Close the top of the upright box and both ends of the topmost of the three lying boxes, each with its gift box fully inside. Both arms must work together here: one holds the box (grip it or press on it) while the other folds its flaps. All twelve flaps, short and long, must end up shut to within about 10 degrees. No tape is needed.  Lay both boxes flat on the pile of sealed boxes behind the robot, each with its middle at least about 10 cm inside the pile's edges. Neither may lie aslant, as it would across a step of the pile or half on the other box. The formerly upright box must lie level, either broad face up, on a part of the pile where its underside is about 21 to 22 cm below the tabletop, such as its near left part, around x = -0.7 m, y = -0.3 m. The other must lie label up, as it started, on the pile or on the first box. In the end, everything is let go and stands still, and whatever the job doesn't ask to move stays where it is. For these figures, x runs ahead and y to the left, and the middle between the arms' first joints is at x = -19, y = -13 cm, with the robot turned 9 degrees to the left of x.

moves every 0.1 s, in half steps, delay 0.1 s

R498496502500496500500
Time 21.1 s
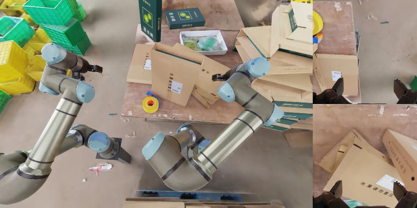C562 R601669377502588548400497508088 L411664392507587549401503510088

R494484506498488498500
R487466511494476498500
R479450515492464496500
R473440518490452493500
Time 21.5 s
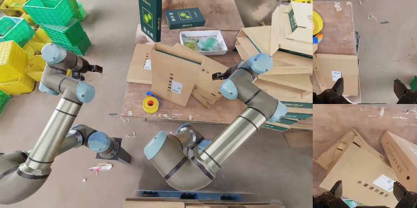C562 R599665378498589546400499498088 L411664392507587549401503510088

R465432522490442493500
R461426524490436493500
R457424523492432496500
R455424523494430496500
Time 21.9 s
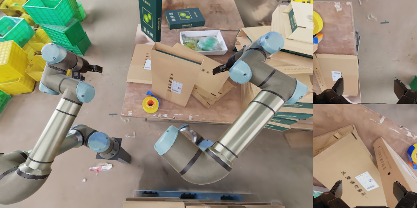C562 R593652381486592537407501462088 L411664392507587549401503510088

R453428523494430498500
R453434519496432500500
R455442517498436500500
R459450514500444502500
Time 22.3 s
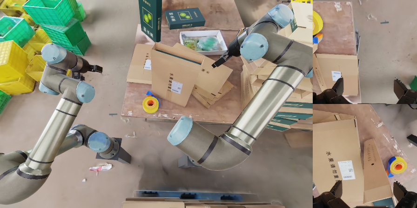C562 R584639385473593525433500426088 L411664392507587549401503510088

R465460510500454502500
R474472506500466502500
R484482505500478500500
R492492504500490500500
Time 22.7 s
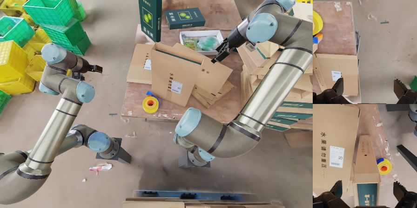C562 R578632387467593516456500410088 L411664392507587549401503510088

hold
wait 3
L502502500
L512504505496496494500
L525510510491492489500
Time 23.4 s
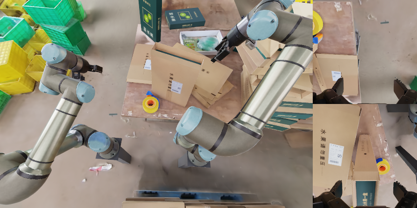C562 R577632387466593515458500409088 L411664392507587549401503510088

L539514514485486481500
L549518517481482479500
L561522522478478473500
L571524524474474470500
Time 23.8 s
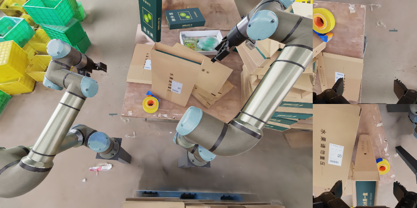C562 R577632387466593515458500409088 L418667394514590541401515500088

L581528527468470466500
L586530529464466466500
L590534529458462465500
L594534530454458465500
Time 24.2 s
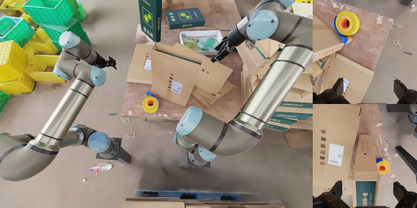C562 R577632387466593515458500409088 L433673399526593526409533476088

L596536532448456467500
L596536534446454467500
L596536536442452470500
L596534536440450472500
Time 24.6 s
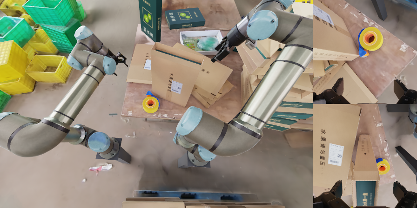C562 R577632387466593515458500409088 L451679405542591505429536440088

L594532538435452476500
L590532539435452478500
L584532541435454480500
L578532541435456484500
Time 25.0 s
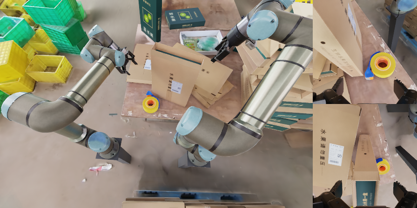C562 R577632387466593515458500409088 L468686412557581485456514411088

L572530542435458486500
L566528542438462490500
L558528540442466491500
L552526539446470493500
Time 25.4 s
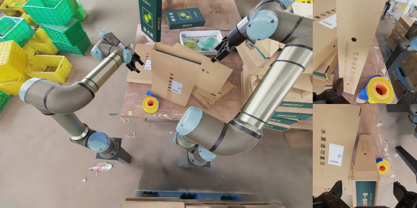C562 R577632387466593515458500409088 L481691419569566471481478404088

L542524535452474493500
L536518532458478496500
L527516526466484496500
L521512521476488499500
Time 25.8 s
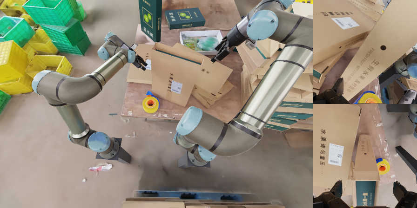C562 R577632387466593515458500409088 L489695425577554465494451413088

L511508513486492499500
L506502506494496500500
hold
hold
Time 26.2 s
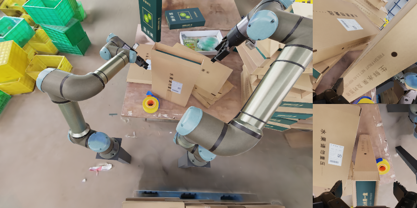C562 R577632387466593515458500409088 L491696427579550464498444417088

hold
hold
R500500500500500500460 L500500502469480514500
R500500500500500500460 L500500500436460528500
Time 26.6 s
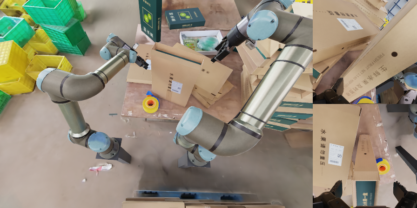C562 R577632387466593515458500409087 L491696427579550464499442419088

R500500500500500500460 L498500500416446539500
R500500500500500500460 L498500500416446539500
R500500500500500500460 L500500502416446539500
R500500500500500500460 L500500500416446539500
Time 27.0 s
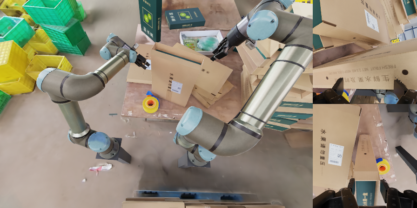C562 R577632387466593515458500409042 L491696427579550464536415461088

R500500500500500500463 L500502500416446539500
R500500500500500500478 L500500500416446539500
R500500500500500500492 L500500500414446539500
L500500500416446539500
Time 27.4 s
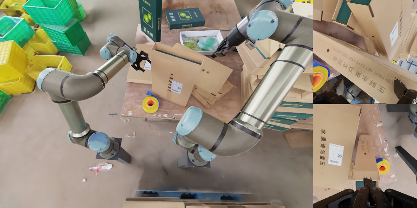C562 R577632387466593515458500409001 L491696427579550464560424525088

L498500500416446539500
L498500500416446539500
L498500500416446539500
L500500500416446539500
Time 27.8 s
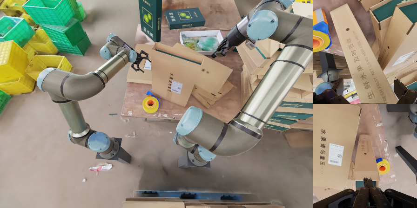C562 R577632387466593515458500409001 L491696427579550464556468577088

R500510500 L510506495446466525500
R500520500 L519512489477486509500
R498526500 L527516486
R498524498 L525514485
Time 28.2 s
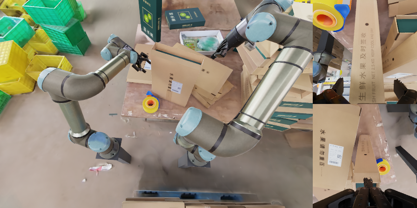C562 R578634387466593515458500409001 L493698426579550464541500591088

R498524498 L525514485
R498518498 L521512487
R500514500 L519510489
R500512500 L519508489
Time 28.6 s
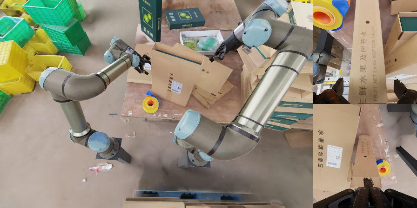C562 R577638387466593515458500409001 L497700424579550464541500591088

R500512500 L519510489
R500510500 L517510491
R500508500 L514508493
R498508498 L512510493
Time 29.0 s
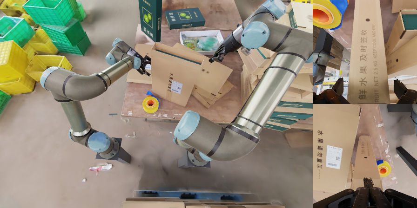C562 R577640387466593515458500409001 L500702423579550464541500591088

R498508498 L512508493
R498506498 L510508493
R500506500 L510508493
R500504500 L510508495
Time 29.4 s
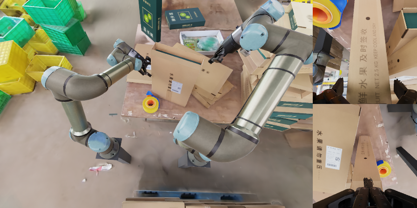C562 R577642387466593515458500409001 L502703422579550464541500591088

R500504500 L508508494
R500504500 L508506496
R500504498 L506506494
R500504498 L506504496
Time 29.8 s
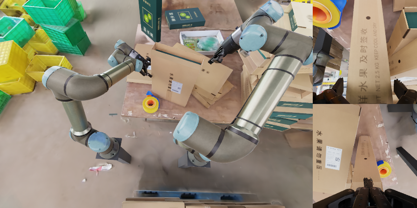C562 R577643387466593515458500409001 L503704421579550464541500591088

L506504496
R500502500 L506504496
R500502500 L506506496
L504506496
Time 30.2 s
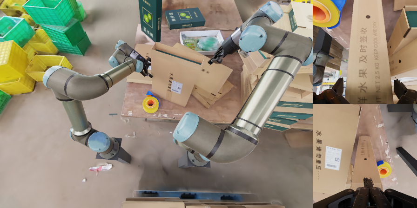C562 R577643387466593515458500409001 L504704421579550464541500591088

R500502500 L504504496
R500502500 L504504496
R500504500 L506504496
L506504496
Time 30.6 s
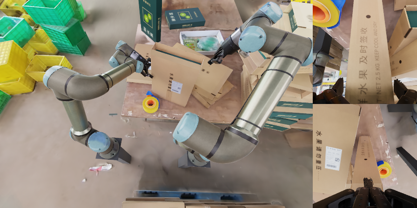C562 R577644387466593515458500409001 L505705420579550464541500591088

R500504498 L506506494
L504506494
R500502500 L504504496
hold
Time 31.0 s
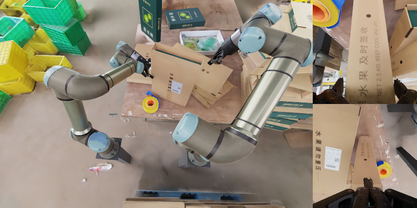C562 R577644387466593515458500409001 L506705420579550464541500591088

hold
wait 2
L500502500500500500460
L500502500500500500460
L500500500500500500460
